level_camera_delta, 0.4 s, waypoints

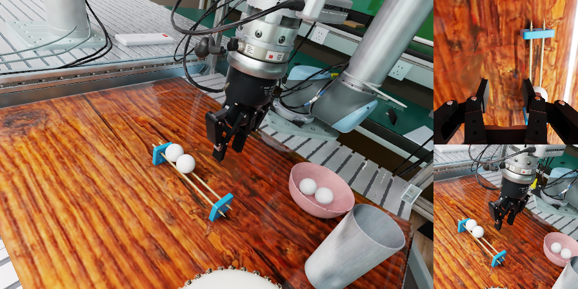R 81 268 339, 0 100 0, -75 0 -67, 45. Camera 364, 13 60 79, 98 -21 0

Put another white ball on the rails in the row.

R707503511500520500501
